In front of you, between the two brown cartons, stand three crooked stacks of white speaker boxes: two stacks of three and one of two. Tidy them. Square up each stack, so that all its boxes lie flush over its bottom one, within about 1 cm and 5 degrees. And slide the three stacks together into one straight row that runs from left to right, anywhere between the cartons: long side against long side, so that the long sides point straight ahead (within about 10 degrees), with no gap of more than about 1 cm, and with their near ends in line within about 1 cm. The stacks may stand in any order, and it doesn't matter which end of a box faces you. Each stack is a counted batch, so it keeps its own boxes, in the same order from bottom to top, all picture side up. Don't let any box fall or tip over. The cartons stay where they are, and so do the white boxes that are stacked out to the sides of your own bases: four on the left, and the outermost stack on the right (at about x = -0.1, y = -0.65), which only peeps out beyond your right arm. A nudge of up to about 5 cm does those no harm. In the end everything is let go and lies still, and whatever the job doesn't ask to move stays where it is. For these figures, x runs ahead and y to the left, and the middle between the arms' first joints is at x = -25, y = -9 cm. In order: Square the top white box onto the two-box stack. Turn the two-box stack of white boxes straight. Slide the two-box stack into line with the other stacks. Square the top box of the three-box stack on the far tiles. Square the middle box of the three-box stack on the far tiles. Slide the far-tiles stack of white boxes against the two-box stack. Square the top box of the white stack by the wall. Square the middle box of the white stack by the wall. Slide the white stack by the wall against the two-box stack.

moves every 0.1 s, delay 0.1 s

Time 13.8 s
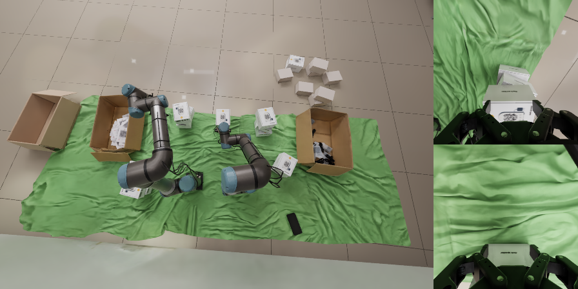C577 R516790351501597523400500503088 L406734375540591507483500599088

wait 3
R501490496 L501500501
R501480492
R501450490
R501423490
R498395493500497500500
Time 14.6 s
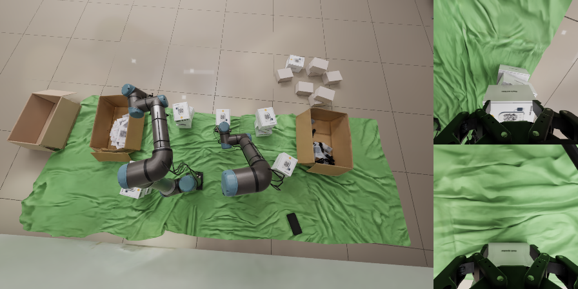C577 R516783349501597522400500503088 L406734376540591507483500599088

R496376495501494500500
R486370499502483500500 L500500500
R476369502504472500500
R463387510505458501500
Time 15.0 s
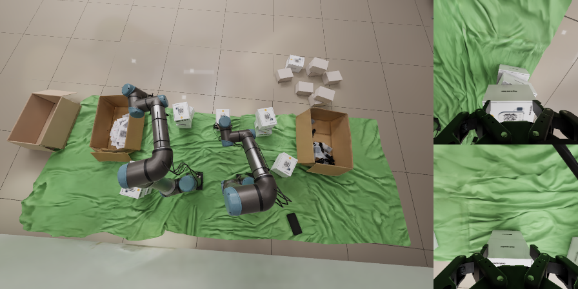C577 R515755349499597523400500495088 L406734376540591507483500599088

R452405517506447502500
R444438526507442502500
R440466532507440503500 L500500499
R436488537506441504500
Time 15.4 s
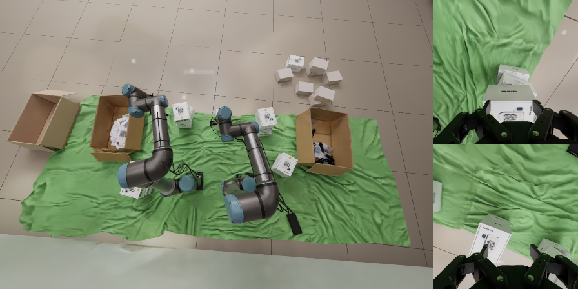C577 R503734354487596525411500454088 L407734376540591507483500599088

R432502540506442505500
R427505543505442505500
R423506545504443506500
R417504547503443506500
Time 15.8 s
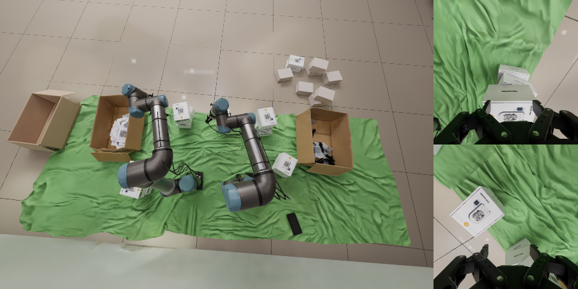C577 R487734364473594519444500417088 L407734376540591507483500599088

R412504548503443506500
R406505547502443506500 L500502500
R402507546501444507500 L500504500
R413507539500452506500 L500505500
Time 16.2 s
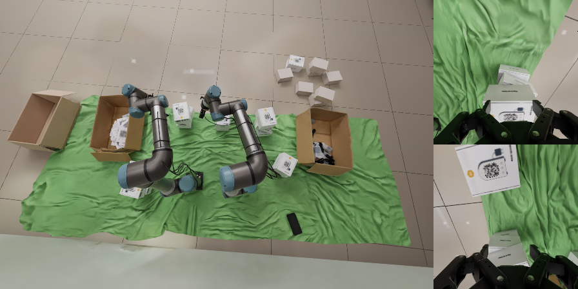C577 R466735376462593505488501401088 L407734375540591507483500599088

R424508532499460504500 L500507500
R451505521499475502500 L500505500
R473503511500487501500 L500504501
R490501504500496500500 L500502501
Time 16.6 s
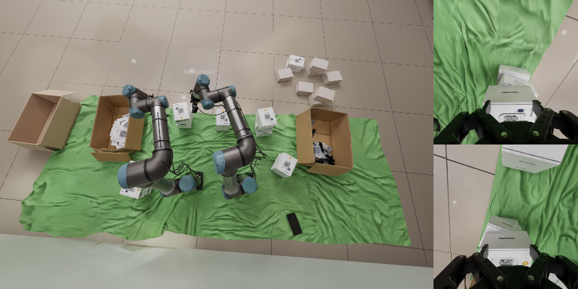C577 R450736384460591493518500402088 L407735375540591507483500599088

R500500499
R502499498
R502499498
R502498498
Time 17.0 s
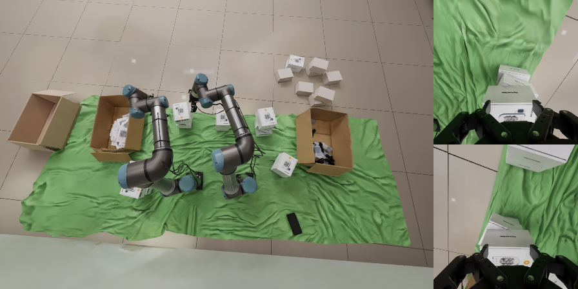C577 R449736384460591492518500402088 L407735375540591507483500599088

R501499499
hold
hold
hold
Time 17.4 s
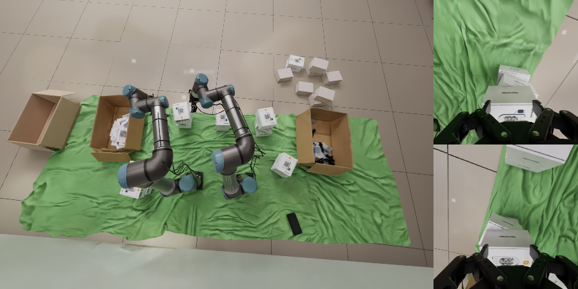C577 R450736383460591493518500402088 L407736375540591507483500599088

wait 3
R500511500500501500500 L500511500
R501522500 L501522499
R499543499 L502543499
R498560498 L504561498
R491557498 L510557500
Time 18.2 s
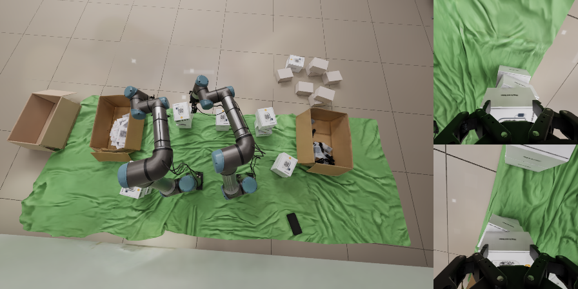C577 R450742383460591494517501401088 L407742376540591507483500599088

R484549497 L516548502
R481528496 L519527503
R480511496 L519510503
R485500497499502500500 L515499504500502500500
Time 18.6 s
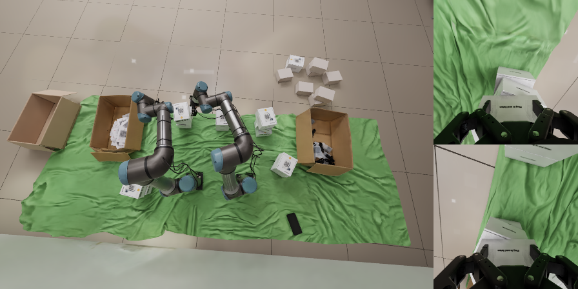C577 R446752383460591494517501401088 L410752376540591507483500599088

R490494498499503500500 L510493504500503500500
R496494498500513500500 L506493513500513500500
R500496498500522500500 L504494521500521499500
R501497497500532501500 L505497532500532499500
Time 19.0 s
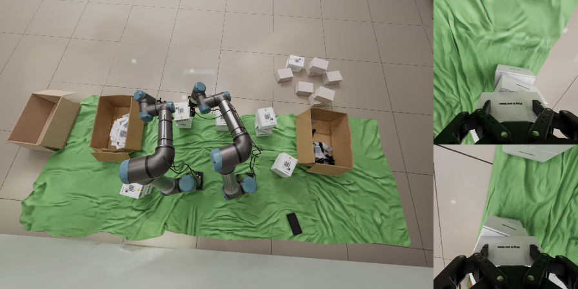C577 R445751383460591495511500401088 L412751378540592505488500599088

R502498495500540501500 L507500539500540499500
R500499496500537501500 L508500538500538499500
R498499496500533501500 L509501534500534499500
R497500498500521501500 L507502521500522500500
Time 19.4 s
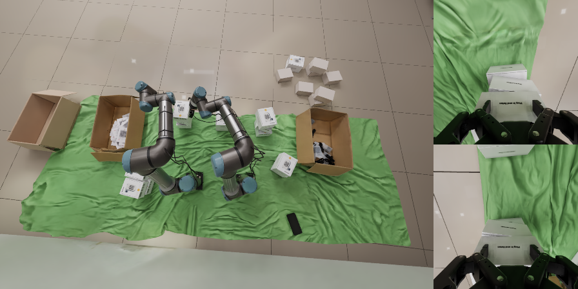C577 R446751382460591508480500402088 L413750387540591493519499598088

R497501499500510500500 L504502510499511500500
R501501498500503500500 L499502504499504500500
R505501497 L494502500499499500500
R514510495 L485512501
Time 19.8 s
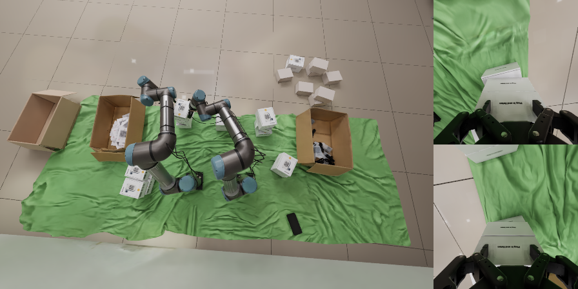C577 R445751382461591511471500404088 L414751390539591489528500596088

R522520493 L477521504
R517542495 L483543502
R508561497 L492562500
R499568499 L500569498
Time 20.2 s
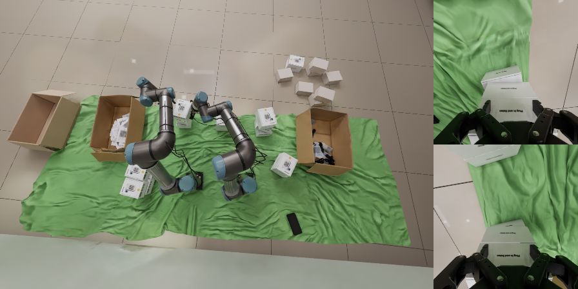C577 R449757380461591511472500404088 L410757391539591489526500596088

R494571501 L506570496
R488551503 L511550496
R484531504 L515530495
R485514503 L514512495
